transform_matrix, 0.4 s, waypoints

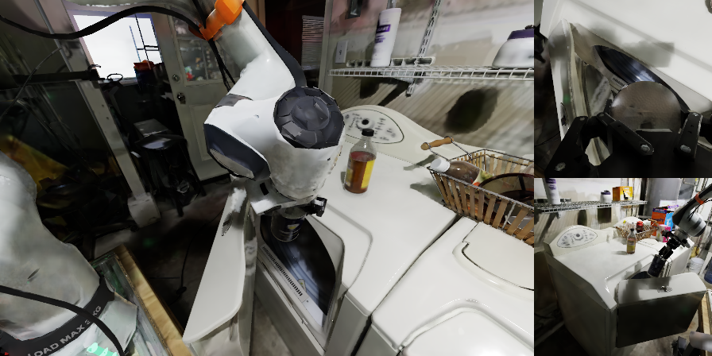R 432 -167 32, 45 37 -81, 37 -91 -20, 83. Camera 112 -386 356, 62 58 -52, 66 -75 -4
matrix: 0.810 0.375 0.451 0.432 0.215 -0.905 0.366 -0.167 0.546 -0.200 -0.814 0.032; gripper: 0.083

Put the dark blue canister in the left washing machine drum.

matrix: 0.690 0.475 0.546 0.439 0.225 -0.857 0.463 -0.187 0.688 -0.197 -0.699 -0.136; gripper: 0.043
